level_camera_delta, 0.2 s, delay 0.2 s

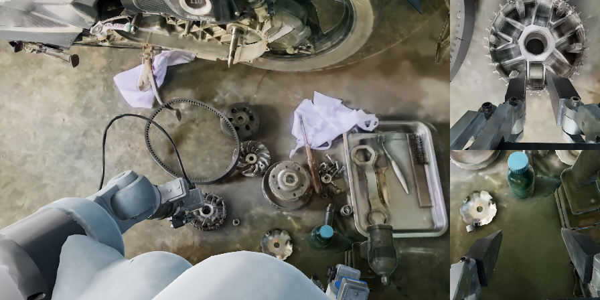R 223 1032 86, 12 88 45, 96 0 -26, 60. L -80 1169 264, 36 93 10, 28 0 -96, 20. Camera 1208, 0 94 35, 100 0 0

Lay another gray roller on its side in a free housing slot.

R500500500500500500501 L502489498500500500499
